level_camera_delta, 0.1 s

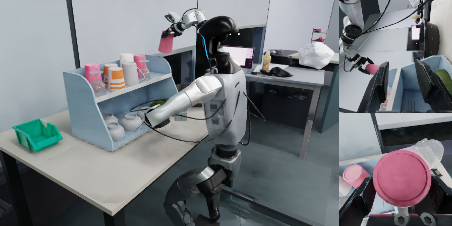R -13 123 1391, -62 49 61, 71 4 70, 64. L 44 378 1084, 56 -22 80, 1 97 26, 36. Camera 528, 0 37 93, 100 0 0

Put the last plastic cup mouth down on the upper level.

R472498468500484497483 L500500500500500500499
